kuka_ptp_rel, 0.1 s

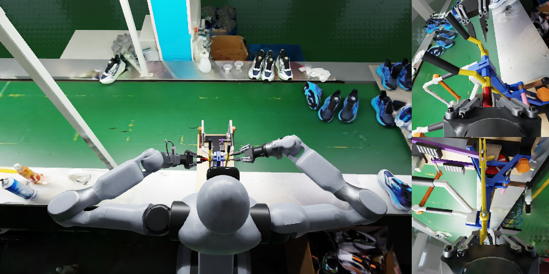R joints 7 12 -41 119 -123 11 50, 351 -68 298, 3 87 -50, -99 -5 -14, 22. L joints 142 3 -103 -135 -38 11 30, 352 69 268, 32 -75 -58, -88 -1 -47, 16. Camera -192 33 1330, 54 2 -84, 3 -100 -1

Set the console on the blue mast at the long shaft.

R: PTP_REL {A1 0.14, A2 -0.31, A3 0.13, A4 -0.18, A5 0.15, A6 -0.09, A7 0.49}
R: GRIP(22.3)
L: GRIP(0.0)
